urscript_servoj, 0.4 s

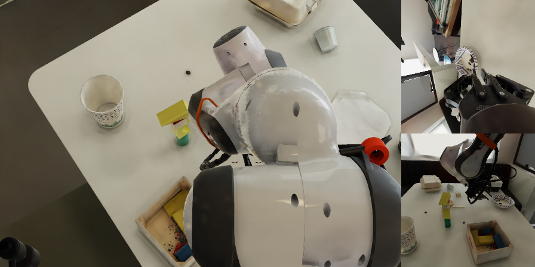R joints 2 35 0 -111 -33 106 65, 462 -114 69, -49 -55 -68, 46 50 -74, 22. Camera 119 95 1125, 37 2 -93, 5 -100 0
servoj([0.0332, 0.6084, 0.0001, -1.9362, -0.5805, 1.8516, 1.1321])
rq_move(191)

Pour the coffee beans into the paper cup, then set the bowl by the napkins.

servoj([0.0156, 0.6198, -0.0181, -1.9637, -0.5889, 1.8966, 1.1292])
